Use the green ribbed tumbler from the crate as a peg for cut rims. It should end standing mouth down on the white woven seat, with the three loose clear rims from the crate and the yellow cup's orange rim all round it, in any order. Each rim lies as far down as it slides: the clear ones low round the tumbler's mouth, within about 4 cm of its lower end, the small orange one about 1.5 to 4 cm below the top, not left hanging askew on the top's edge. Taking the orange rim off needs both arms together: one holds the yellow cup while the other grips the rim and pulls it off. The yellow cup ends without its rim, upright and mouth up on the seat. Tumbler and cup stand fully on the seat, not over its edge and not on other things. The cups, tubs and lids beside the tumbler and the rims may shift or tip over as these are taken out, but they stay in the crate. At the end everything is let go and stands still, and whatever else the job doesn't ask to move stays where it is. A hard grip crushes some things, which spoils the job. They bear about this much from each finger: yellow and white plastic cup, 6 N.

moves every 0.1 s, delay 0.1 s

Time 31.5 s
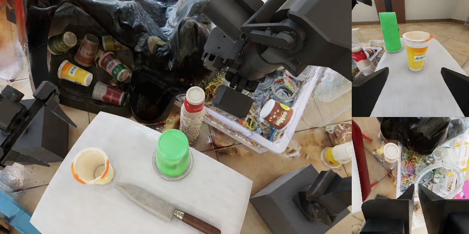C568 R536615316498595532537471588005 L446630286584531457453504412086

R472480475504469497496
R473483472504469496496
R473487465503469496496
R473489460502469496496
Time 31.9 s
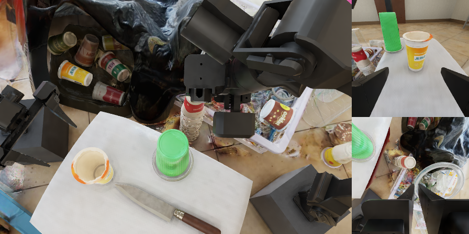C568 R526608307487593534495465594005 L446630286584531457453504412086

R475495451501470496496
R476500445501471496496
R479504446500474496496
R483503451499478497496
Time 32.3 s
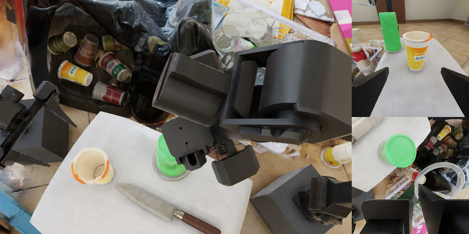C568 R515606289479594528456465583005 L446630286584531457453504412086

R488503465499484498496
R492502475500489499496
R497501489500495499496
R498501496
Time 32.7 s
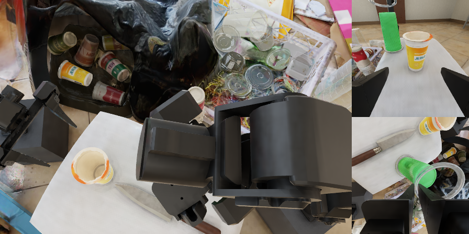C568 R511606277476594523439467572005 L446630286584531457453504412086

hold
hold
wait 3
R501508498499499496496
R502516496497499492496
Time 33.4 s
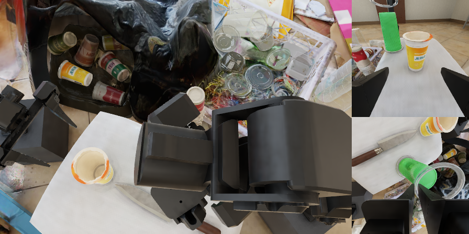C568 R511607277477595523439467572005 L446630286584531457453504412086

R502521497497499492496
R501519498498500495496
R500517499
R500516499500500498496
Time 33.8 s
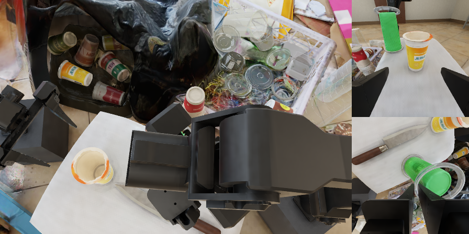C568 R511614276485597520435475572005 L446630286584531457453504412086

R501510498500499499514
R502503498500500500509
R502500499500500500509
R500500500500500500495
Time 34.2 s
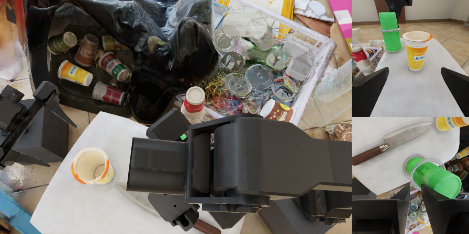C568 R512617275486597519435476572014 L446630286584531457453504412086

hold
hold
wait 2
R503487499501500505500
R506474499502500509500
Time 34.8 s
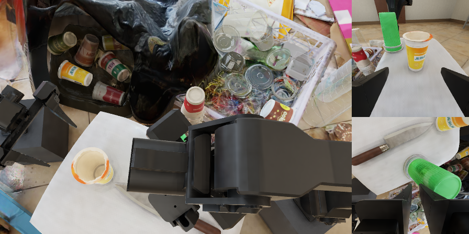C568 R512616275485597520435476572012 L446630286584531457453504412086

R508464500501502512500
R509464503500503513500
R507476511497508510500
R505489518494512507500
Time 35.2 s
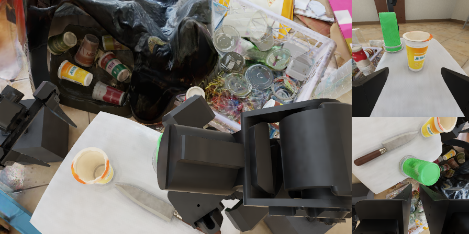C568 R515604276471593521442465574012 L446630286584531457453504412086

R504500528489518504500
R504504534487522503500
R508508535487527503500
R512510533489529503500
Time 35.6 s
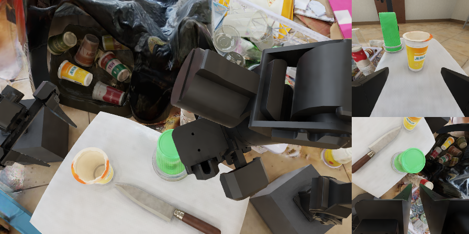C568 R517604286470594516466474590012 L446630286584531457453504412086

R516512531492531503500
R519513528493531502500
R521515525494531502500
R522516524495531501500
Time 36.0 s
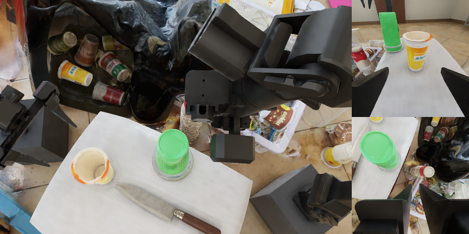C568 R523609296475595517508484598012 L446630286584531457453504412086

R522516524495532501500
R523515523496532501500
R524516523496532501500
R524515523496532501500
